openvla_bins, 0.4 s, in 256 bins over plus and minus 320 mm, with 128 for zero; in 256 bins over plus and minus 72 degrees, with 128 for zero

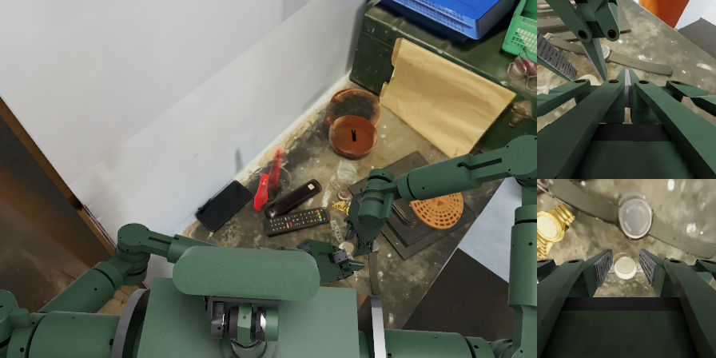R 239 184 1218, 0 54 84, 31 80 -51, 43. L 242 237 1180, 70 21 68, 25 82 -51, 0. Camera 1145, 0 -53 -85

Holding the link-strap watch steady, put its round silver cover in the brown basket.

128 128 128 128 128 128 105 128 128 128 128 128 128 0
